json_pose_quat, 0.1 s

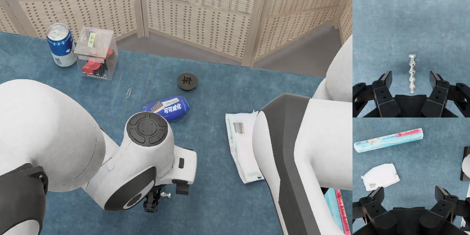R 329 -242 319, 0 0 -100, -100 -1 0, 85. L 334 34 34, 1 0 -100, -100 -1 -1, 64. Camera 20 -55 1023, 45 6 -89, 13 -99 0
{"right": {"position": [0.329, -0.242, 0.319], "rotation": [0.001, -0.709, 0.705, -0.001], "gripper": 0.085}, "left": {"position": [0.334, 0.034, 0.034], "rotation": [0.003, -0.710, 0.704, -0.002], "gripper": 0.064}}

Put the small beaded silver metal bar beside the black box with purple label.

{"left": {"position": [0.330, 0.036, 0.111], "rotation": [0.000, -0.710, 0.705, 0.001], "gripper": 0.085}}
